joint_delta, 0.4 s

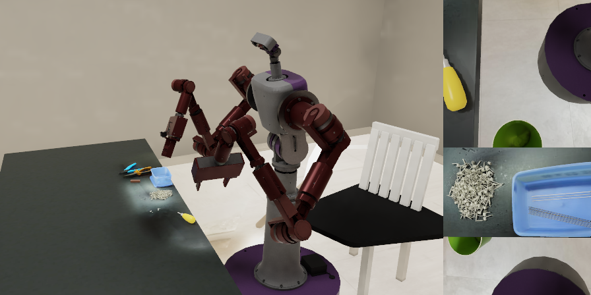R joints 152 -103 -99 -104 9 128 27, 508 -83 133, 41 27 -87, 0 -96 -29, 92. L joints 30 63 -71 -113 -85 112 27, 421 277 136, 1 -59 -81, -100 -1 0, 92. Base. Camera 843 1707 820, -29 -89 -34, -95 31 0

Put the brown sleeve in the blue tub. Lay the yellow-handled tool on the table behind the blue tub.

B520500500
